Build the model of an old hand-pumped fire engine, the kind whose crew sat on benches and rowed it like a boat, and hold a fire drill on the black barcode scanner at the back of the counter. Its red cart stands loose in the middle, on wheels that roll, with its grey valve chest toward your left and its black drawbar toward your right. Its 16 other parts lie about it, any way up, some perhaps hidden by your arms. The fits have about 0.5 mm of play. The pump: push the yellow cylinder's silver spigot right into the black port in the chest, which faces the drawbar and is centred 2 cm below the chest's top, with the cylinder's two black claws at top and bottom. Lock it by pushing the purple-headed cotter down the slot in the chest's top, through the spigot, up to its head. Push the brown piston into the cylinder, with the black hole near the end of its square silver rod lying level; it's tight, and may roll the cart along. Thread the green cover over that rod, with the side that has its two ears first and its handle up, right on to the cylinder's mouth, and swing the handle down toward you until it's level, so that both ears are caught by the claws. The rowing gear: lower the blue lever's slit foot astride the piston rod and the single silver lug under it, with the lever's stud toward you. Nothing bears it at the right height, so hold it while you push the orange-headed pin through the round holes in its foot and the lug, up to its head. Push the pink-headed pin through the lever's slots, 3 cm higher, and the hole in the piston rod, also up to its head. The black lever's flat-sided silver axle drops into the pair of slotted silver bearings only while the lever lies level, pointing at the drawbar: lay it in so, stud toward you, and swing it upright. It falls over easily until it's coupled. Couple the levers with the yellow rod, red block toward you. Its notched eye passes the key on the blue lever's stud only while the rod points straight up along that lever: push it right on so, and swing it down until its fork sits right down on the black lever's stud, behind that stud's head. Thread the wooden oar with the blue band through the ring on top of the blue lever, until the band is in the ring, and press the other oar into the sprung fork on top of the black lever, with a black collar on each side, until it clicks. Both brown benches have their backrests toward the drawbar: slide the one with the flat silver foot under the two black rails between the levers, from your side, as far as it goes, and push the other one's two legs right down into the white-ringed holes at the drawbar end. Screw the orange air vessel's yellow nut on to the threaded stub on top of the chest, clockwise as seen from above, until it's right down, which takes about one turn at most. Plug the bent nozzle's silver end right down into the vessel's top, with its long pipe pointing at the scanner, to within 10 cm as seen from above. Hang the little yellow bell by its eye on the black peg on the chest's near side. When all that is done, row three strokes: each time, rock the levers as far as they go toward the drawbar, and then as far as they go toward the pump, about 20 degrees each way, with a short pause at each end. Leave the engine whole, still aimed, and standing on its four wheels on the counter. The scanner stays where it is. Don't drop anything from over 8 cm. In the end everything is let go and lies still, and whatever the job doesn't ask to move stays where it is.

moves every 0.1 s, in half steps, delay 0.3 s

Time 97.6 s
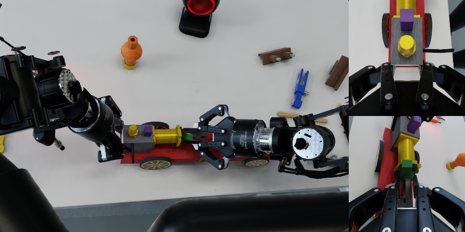C563 R539701333428564526493456589022e628614318 L507707329550586505491500600041e451602298

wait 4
R498500498500498500514 L502500498500500500514
R498500498500498500509 L502500498500500500513
R498500498500500502507 L502500498500500500511
hold
hold
